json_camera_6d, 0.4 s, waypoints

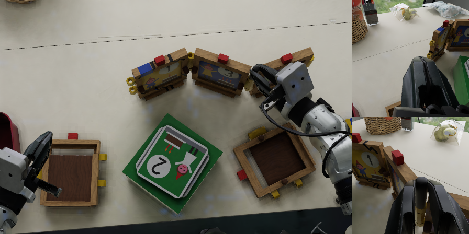R 150 -84 859, -61 -65 46, 78 -61 17, 13. L -212 34 770, 39 -80 45, 92 38 -12, 0. Camera 946, 0 -28 -96
{"right": {"position": [0.150, -0.084, 0.859], "rotation": [-0.168, -0.455, -0.875, 0.778, -0.606, 0.166], "gripper": 0.013}, "left": {"position": [-0.212, 0.034, 0.770], "rotation": [0.076, -0.458, -0.886, 0.918, 0.379, -0.117], "gripper": 0.000}}

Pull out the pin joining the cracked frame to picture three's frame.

{"right": {"position": [0.152, -0.081, 0.854], "rotation": [-0.172, -0.464, -0.869, 0.775, -0.608, 0.171], "gripper": 0.026}, "left": {"position": [-0.152, -0.017, 0.776], "rotation": [-0.105, -0.524, -0.845, 0.965, 0.153, -0.215], "gripper": 0.016}}
